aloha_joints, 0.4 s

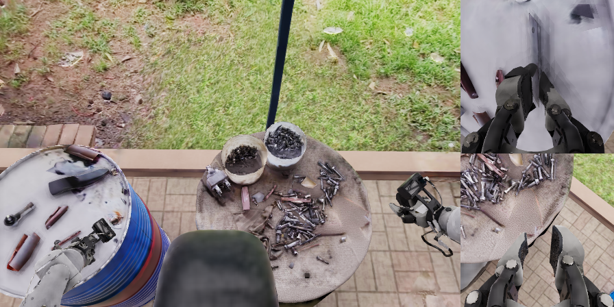R joints 98 -38 -126 -91 -1 -50 -6, 399 -492 192, 54 45 -71, 64 -77 0, 27. L joints 131 -37 -121 -129 63 -28 -56, 302 435 15, 48 9 -88, -67 -61 -42, 2. Camera 64 -34 1136, 46 2 -89, 2 -100 -1
[2.281, -0.654, -2.120, -2.254, 1.095, -0.492, -0.978, 0.02, 1.707, -0.666, -2.207, -1.587, -0.014, -0.880, -0.103, 0.22]

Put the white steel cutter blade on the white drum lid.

[2.279, -0.652, -2.120, -2.250, 1.094, -0.493, -0.976, 0.16, 1.707, -0.666, -2.207, -1.587, -0.014, -0.880, -0.103, 0.23]
